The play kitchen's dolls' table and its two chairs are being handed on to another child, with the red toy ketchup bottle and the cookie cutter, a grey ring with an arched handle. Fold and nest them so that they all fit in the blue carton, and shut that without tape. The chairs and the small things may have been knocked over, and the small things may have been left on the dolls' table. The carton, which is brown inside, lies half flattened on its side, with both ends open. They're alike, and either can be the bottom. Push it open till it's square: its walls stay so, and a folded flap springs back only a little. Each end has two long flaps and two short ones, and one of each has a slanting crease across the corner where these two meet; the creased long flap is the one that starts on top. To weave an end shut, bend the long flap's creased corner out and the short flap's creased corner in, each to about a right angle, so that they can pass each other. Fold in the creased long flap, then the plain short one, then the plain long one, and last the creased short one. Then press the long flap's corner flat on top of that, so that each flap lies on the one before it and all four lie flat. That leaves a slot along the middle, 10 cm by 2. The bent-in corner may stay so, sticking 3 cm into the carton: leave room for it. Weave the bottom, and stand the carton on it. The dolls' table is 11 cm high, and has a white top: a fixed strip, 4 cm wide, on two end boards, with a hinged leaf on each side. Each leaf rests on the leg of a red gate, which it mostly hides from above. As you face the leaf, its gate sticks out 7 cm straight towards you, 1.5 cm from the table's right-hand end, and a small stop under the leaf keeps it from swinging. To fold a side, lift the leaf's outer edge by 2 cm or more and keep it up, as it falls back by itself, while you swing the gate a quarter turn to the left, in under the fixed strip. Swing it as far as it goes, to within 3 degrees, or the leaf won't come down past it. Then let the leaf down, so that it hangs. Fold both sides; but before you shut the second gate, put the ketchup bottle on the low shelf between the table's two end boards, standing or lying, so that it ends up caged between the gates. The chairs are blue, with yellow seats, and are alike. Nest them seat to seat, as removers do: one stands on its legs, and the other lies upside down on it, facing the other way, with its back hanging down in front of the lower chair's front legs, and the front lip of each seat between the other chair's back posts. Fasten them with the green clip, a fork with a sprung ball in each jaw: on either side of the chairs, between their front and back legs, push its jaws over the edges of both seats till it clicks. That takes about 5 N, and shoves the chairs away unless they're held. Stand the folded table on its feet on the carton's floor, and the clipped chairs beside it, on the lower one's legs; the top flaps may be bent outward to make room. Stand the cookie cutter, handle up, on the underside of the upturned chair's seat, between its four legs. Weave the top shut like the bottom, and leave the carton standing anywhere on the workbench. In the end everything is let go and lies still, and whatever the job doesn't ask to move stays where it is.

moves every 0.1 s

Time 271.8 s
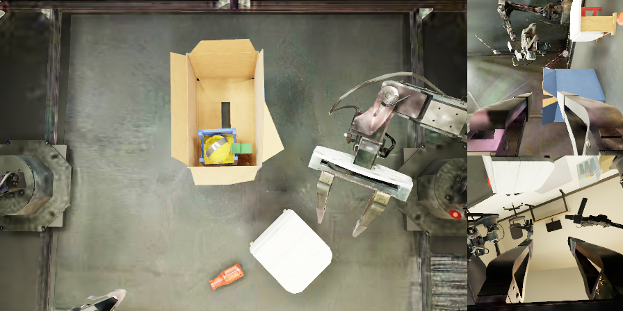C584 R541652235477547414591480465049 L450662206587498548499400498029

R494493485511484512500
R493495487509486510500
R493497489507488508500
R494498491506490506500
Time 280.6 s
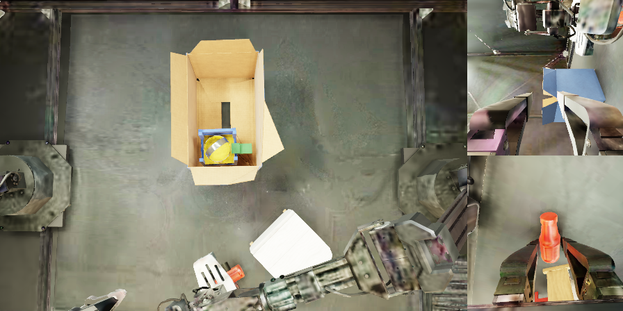C584 R496710204510599505453501588028 L450662205587498548499400498029

R500501501500500500472
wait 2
R500486498501501501490
R500471496501502503490
R500468495501502504490
R497466483502505511490
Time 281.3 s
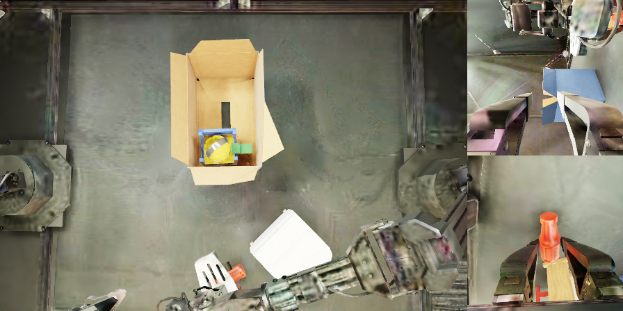C584 R497706205509599507457498590028 L450662205587498548499400498029

R498469473503509516490
R503474467504510519490
R506478466505509520490
R507480472505510521490
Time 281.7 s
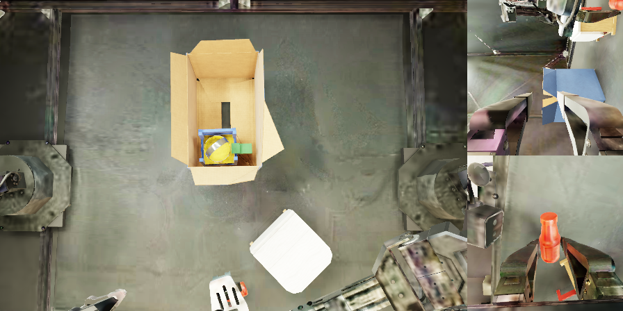C584 R498702196491599513473485595028 L450662205587498548499400498029

R507483477505510521490
R509485482505510520490
R510487485506510520490
R511487486506510520490
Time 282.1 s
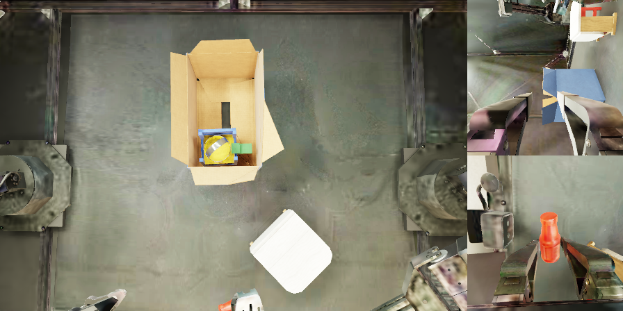C584 R501701192472593524494474596028 L450662205587498548499400498029

R512489487506510520490
R512489489505508518490 L515496500
R511490492505507516490 L529494500500499500500
R510490494504506514490 L539492501
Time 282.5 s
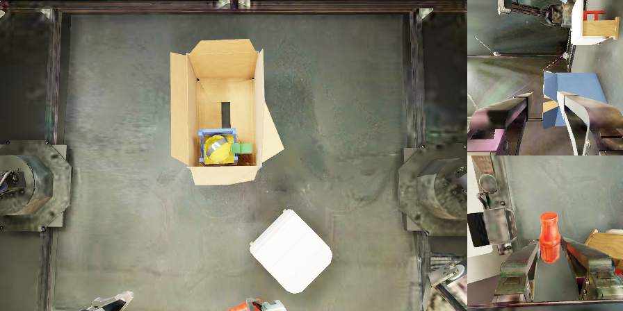C584 R506701190458584534513469594028 L456661205588498548499400498029

R510490494504506514490 L542493501500497500500
R511490493504507514490 L542493500
R512490493504507514490 L541493499
R513491494505506513490 L542496499500499500500
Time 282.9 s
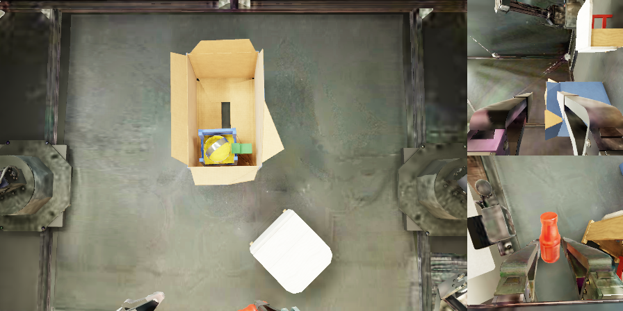C584 R509699189450576542528469591028 L470659205586498550499400498029

R514493495505507513490 L543499499
R514495496506507513490 L542501500500498500500
R516497496506507512490 L542506501
R518497497506507512490 L541510500
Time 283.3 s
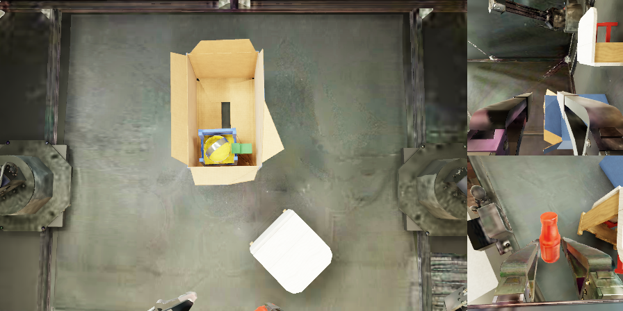C584 R514698189444566551543470585028 L484661205586498552499400498029

R518497496506507512490 L539513500500498500500
R520496497506507513490 L537517500
R522496499506507513490 L536520501
R523495499506507512490 L534521501499499500500
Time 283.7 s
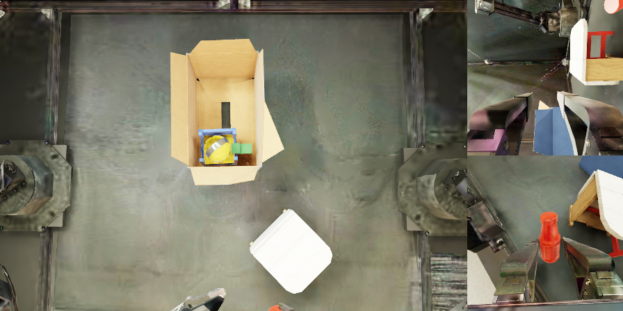C584 R521698189442555560556474578028 L497669205585499553500400497029

R522495502506507512490 L534522501
R521495504506508513490 L534523501499498499500
R521496505506507513490 L534522501
R519497506506507513490 L534522502
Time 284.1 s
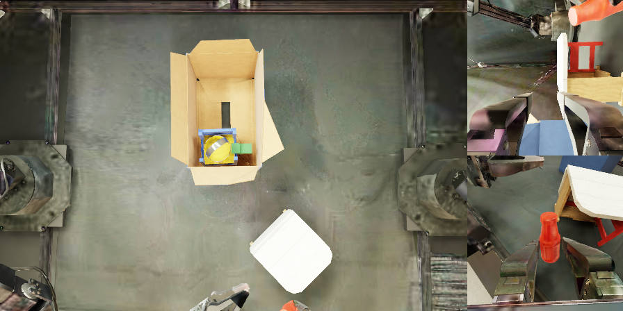C584 R527697191442543569568480570028 L508679205584499554501400497029

R517499508506507512490 L533521502498498499500
R514499509506507511490 L531518502
R510499506505505508490 L523510502
R510500509505506510490 L513501501
